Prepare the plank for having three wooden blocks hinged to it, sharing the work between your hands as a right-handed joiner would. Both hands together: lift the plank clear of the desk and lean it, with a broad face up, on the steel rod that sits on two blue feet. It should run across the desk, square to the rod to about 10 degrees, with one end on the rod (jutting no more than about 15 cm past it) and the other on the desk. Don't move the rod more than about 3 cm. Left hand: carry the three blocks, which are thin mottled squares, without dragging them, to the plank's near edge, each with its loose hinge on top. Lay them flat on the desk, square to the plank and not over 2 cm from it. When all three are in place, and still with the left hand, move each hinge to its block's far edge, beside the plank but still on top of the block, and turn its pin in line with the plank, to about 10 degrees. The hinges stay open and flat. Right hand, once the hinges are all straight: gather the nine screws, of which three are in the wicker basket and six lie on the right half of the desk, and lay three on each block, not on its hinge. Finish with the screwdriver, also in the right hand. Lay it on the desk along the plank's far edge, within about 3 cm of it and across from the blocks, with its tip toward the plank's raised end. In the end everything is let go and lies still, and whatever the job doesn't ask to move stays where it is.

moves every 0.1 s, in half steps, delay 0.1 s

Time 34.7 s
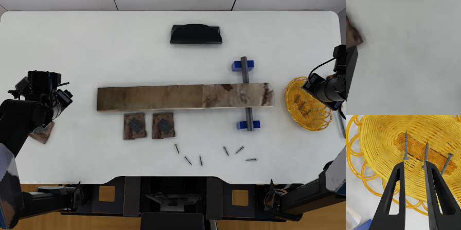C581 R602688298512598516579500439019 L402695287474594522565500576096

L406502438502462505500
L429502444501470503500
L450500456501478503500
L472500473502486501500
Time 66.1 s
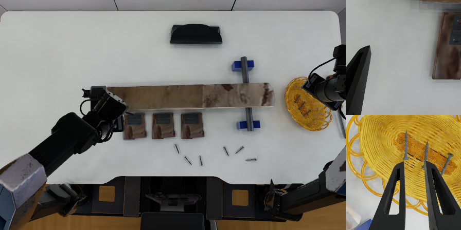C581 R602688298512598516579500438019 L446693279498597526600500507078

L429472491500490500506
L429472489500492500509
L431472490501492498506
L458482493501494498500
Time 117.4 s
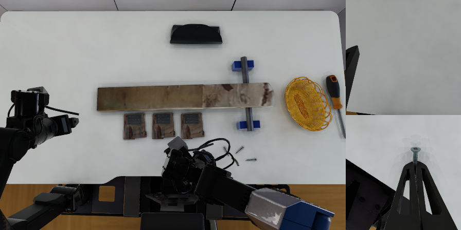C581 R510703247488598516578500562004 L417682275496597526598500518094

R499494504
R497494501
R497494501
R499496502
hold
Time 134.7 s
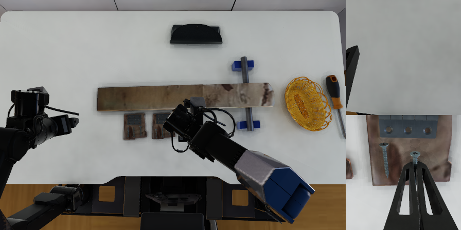C581 R514705273498598522600502501005 L417682275496597526598500518094

R501514496497502497507
R501504498
hold
R510478495
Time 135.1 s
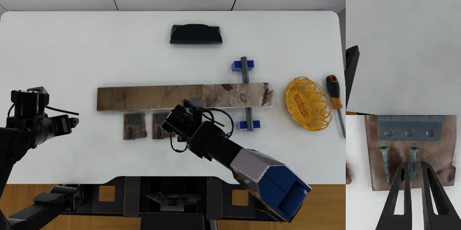C581 R514706273499598521600501500012 L417682275496597526598500518094

R520454492
R527438491502500501504
R530432488
R520456492
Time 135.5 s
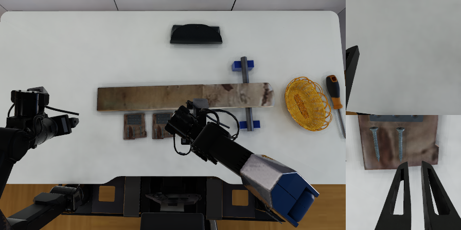C581 R518698269501598520600499501015 L417682275496597526598500518094

R508480501
R502496505
R505500504
R505502504
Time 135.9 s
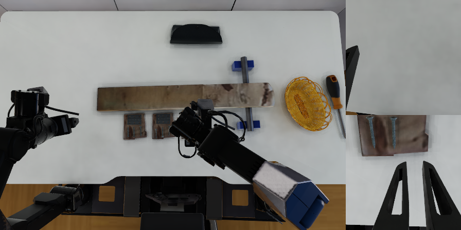C581 R519695269499598521600500501015 L417682275496597526598500518094

R503502503
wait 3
R504500499500502500500
R511502498500510500500
R520500497497520501500
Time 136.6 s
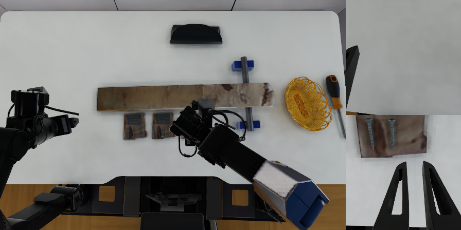C581 R520695269500598521600500499015 L417682275496597526598500518094

R531500492497528501500
R540498489497536501500
R549498484497542501500
R556496482497548501500
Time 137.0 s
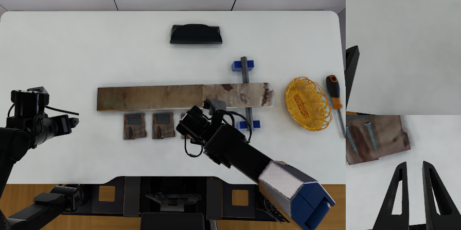C581 R525695268503598518597501478015 L417682275496597526598500518094

R561496478497552501500
R564496477497556501500
R565498473498558499500
R565498468500560500500
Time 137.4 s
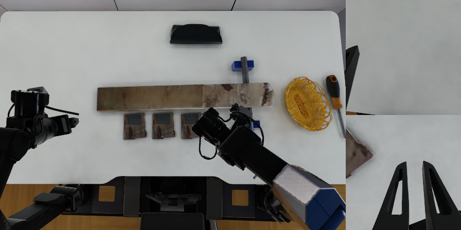C581 R537695264509599513582500442015 L417682275496597526598500518094

R564500466501560498500
R564500466501560498500
R560500464503558499500
R555500465503554499500
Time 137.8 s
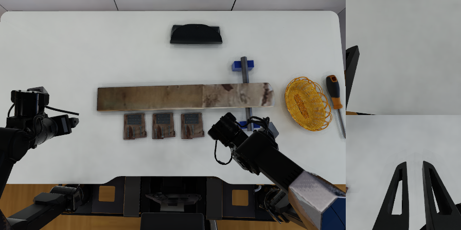C581 R550696257516599507544499410015 L417682275496597526598500518094

R551500465503548497500
R546502468503546497500
R538502471501540496500
R530502477501530498500
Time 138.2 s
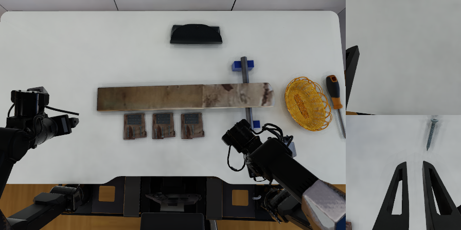C581 R559697251519598502513500401015 L417682275496597526598500518094

R523502483503522499500
R516500487503514499500
R507498494500506500500
hold
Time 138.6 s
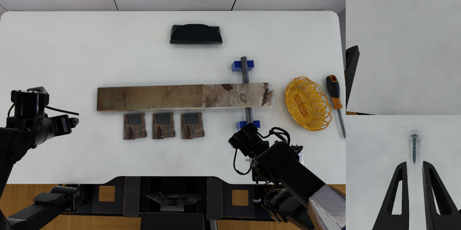C581 R562697248520598501503500400015 L417682275496597526598500518094

hold
hold
hold
R496524499500498500500
R492548497500494500500
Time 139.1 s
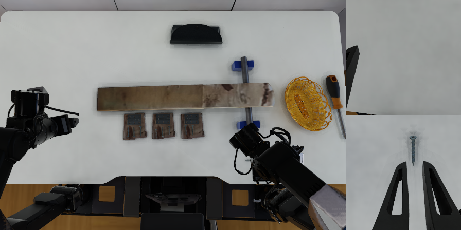C581 R562698248520598501503501400015 L417682275496597526598500518094

R495558496500494500500
R496556494
R498542495
R499532496
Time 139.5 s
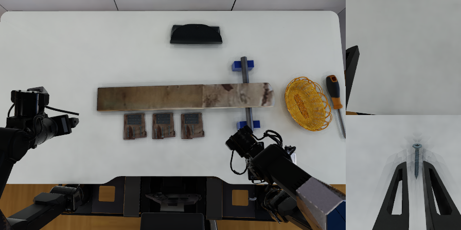C581 R561708248519598502505501400015 L417682275496597526598500518094

R499518497499498497484
R499508497499498497484
R499506497498498499495
R499506496
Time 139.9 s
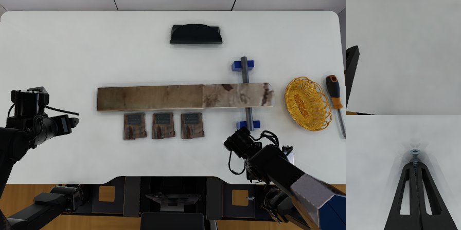C581 R561709248520598503505502400004 L417682275496597526598500518094

R499506496
R499506496
R499490496
R499474496
R498458499
R494450504
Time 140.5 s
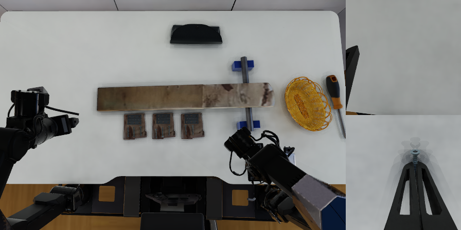C581 R562707247522598500505499400004 L417682275496597526598500518094

R497468503
R497486503
R497496501
R497498501
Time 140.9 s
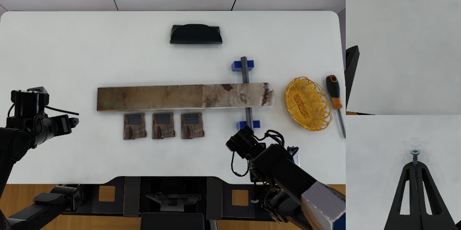C581 R562702247521598501505500400004 L417682275496597526598500518094

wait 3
R485494507500486500496
R473488516500470500496
R465490519500462500496
R465496519499462497496
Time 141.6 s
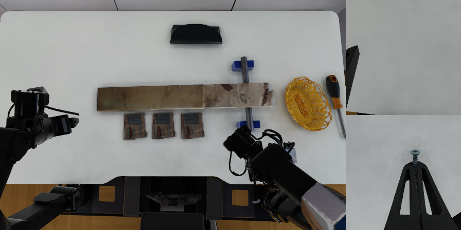C581 R557700250519598505522501402004 L417682275496597526598500518094

R465500519499462497496
R463502519499460497496
R463502520501460498496
R462502522501462498496
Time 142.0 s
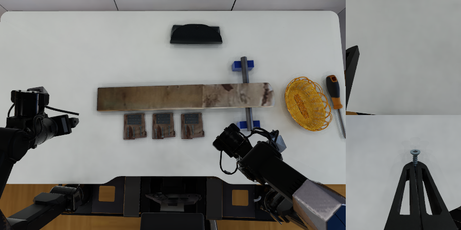C581 R551699254518598510548500413004 L417682275496597526598500518094

R463502520500462500496
R463504520500462500496
R463504520501462498496
R463504520501462498496
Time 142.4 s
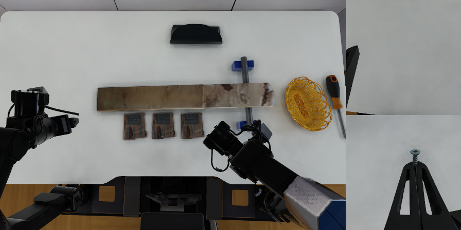C581 R545699257514598514568501427004 L417682275496597526598500518094

R463504520499462497496
R463504520498462499496
R463506520500462500496
R465506521500462500496
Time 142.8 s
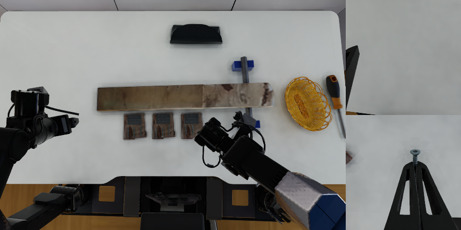C581 R537699262510598518588500452004 L417682275496597526598500518094

R463508520500462500496
R463508520500462500496
R463510519499462497496
R463510520499464497496
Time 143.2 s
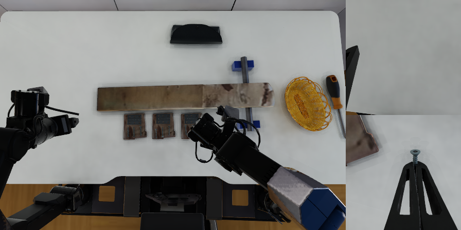C581 R531699266505598521597500475004 L417682275496597526598500518094

R458514521500466500496
R458516523500468500496
R458528521498480499496
R460538522
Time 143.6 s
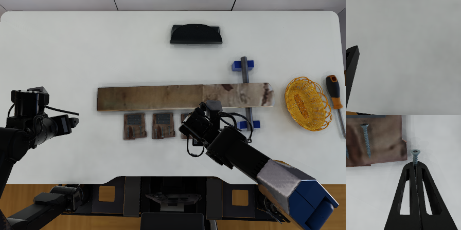C581 R523701271499598522600501499004 L417682275496597526598500518094

R474542512
R488540504
R496526499499500497514
R501514496499500497508
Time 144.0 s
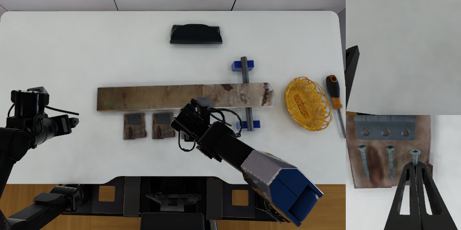C581 R519706273499598522600501500007 L417682275496597526598500518094

R501506498
R501502498
R504480499
R508458501
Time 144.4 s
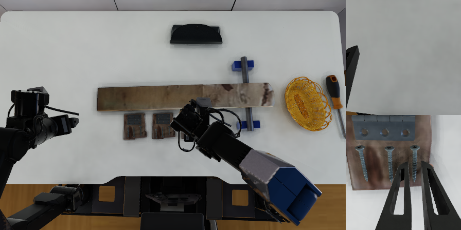C581 R520706272500598520600500500012 L417682275496597526598500518094

R509444505
R511440506
R516442508502502501520
R518440509502502501520
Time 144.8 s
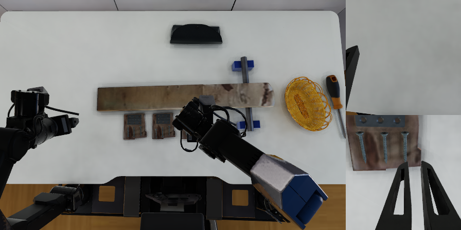C581 R521696272500598520600499501016 L417682275496597526598500518094

R518442509502502501532
R520442509501502503523
R512464507501502503512
R504484506
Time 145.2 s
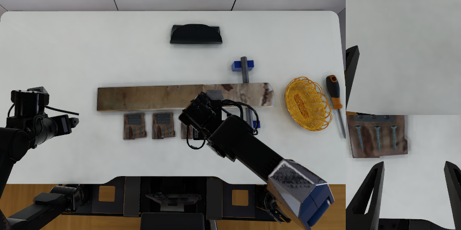C581 R524686273500598521600500501052 L417682275496597526598500518094

hold
hold
hold
hold
